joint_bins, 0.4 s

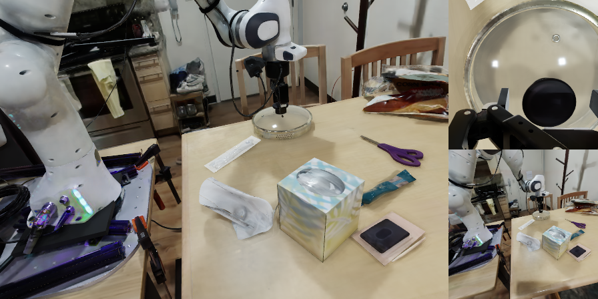R joints 17 35 6 -108 -5 143 32, 583 240 69, 0 0 -100, 10 100 0, 88. Camera 316 -590 478, 5 85 -53, 97 -17 -17

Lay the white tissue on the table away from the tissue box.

125 115 129 122 130 120 128 255
